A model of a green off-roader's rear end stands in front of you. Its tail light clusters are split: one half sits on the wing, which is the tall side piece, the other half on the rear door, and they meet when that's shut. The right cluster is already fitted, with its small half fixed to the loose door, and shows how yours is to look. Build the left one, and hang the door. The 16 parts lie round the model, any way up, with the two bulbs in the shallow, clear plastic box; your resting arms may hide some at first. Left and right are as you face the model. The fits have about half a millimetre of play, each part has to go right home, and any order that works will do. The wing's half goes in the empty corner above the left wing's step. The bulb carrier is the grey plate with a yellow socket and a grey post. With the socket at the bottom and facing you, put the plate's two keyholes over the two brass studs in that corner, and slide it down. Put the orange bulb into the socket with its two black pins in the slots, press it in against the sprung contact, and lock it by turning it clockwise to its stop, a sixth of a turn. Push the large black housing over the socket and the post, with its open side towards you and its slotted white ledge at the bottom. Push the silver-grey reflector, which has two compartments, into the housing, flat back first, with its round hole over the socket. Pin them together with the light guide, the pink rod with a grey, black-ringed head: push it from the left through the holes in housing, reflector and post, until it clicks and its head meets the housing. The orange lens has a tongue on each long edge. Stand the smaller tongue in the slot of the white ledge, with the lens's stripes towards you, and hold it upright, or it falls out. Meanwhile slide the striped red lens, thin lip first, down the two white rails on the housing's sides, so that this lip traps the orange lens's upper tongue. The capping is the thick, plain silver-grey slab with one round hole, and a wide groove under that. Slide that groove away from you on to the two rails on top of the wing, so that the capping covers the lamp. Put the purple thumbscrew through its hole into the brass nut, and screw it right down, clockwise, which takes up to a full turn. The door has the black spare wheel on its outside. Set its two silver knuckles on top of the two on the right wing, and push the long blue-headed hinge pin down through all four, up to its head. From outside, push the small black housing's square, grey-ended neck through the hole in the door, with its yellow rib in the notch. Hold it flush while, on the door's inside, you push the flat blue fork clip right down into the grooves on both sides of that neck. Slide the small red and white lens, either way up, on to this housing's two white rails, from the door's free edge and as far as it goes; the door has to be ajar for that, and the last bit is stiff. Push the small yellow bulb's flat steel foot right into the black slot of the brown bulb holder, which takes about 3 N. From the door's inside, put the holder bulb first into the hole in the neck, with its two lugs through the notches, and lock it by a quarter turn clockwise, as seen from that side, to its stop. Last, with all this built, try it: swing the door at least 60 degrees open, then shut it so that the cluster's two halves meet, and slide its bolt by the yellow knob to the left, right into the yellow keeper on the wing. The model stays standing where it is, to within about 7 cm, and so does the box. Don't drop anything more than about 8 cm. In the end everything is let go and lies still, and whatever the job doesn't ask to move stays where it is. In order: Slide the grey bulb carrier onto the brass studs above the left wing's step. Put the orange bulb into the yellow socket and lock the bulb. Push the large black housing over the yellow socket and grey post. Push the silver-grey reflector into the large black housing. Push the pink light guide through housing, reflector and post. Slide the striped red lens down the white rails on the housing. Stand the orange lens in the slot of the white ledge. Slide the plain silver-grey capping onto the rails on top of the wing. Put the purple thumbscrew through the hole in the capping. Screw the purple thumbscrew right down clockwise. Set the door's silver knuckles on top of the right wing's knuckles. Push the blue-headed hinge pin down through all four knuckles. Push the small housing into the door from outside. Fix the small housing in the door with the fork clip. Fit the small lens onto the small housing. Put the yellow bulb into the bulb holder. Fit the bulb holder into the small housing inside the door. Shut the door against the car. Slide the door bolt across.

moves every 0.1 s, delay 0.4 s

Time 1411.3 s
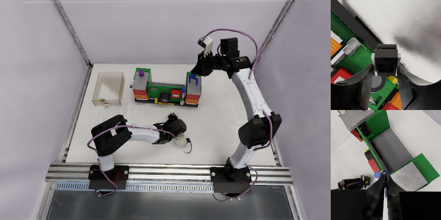C560 R531665399424545548557511581003 L509727367528570566432563463039

R448491509515483506497 L483457511520487478490
R448492507515483506497 L482457511520486478490
R448495505514483506497 L480457510519486478490
R447497501513483506497 L477458508519486478490
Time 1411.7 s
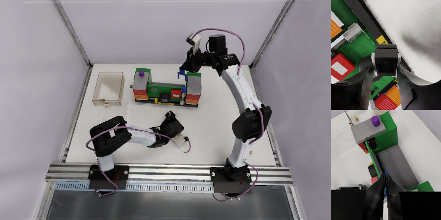C560 R515664404415536538543505590003 L504725368530557576442574467039

R447500499513483506497 L475460507518486478490
R450502496511484505497 L474461506518486478490
R454510493508485503497 L469460506518484477490
R458516490506487501497 L464461507518483476490
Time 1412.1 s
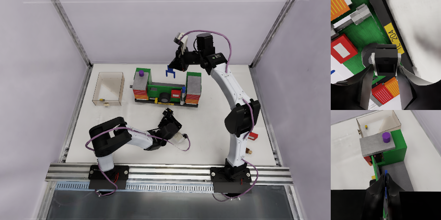C560 R503664406409529529530499595003 L502721370531545584452583472039

R469515490504490500497 L467466506515485480490
R480509493503493500497 L463468507515484479490
R489500497504496501497 L460470507515483479490
R494496498504498501497 L459473516514484479490
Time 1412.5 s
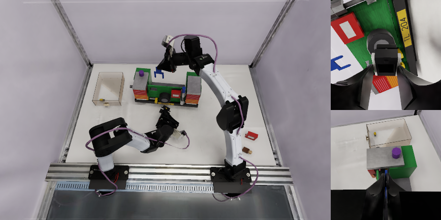C560 R489668405404525517516495599003 L497716370529531591466592479039

R496496498503498501497 L462476521513485481490
R496497498503499501497 L471478519510488484490
R496497498503499501497 L482481517508492488490
R497497499503499501497 L492483515507496491490
